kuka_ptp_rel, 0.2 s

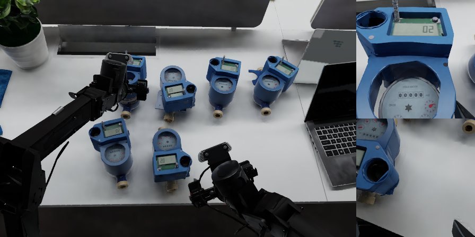R joints 48 65 49 -33 15 16, 253 -108 146, 59 27 -76, 41 -91 0, 87. L joints -19 116 91 -15 -11 -9, 548 150 112, 73 -7 -68, -8 -100 1, 87. Camera -1 0 871, 50 -2 -87, 3 -100 4

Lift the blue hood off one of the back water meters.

R: GRIP(87.8)
L: PTP_REL {A1 0.23, A2 2.37, A3 1.24, A4 1.24, A5 0.21, A6 0.15}
L: GRIP(87.8)
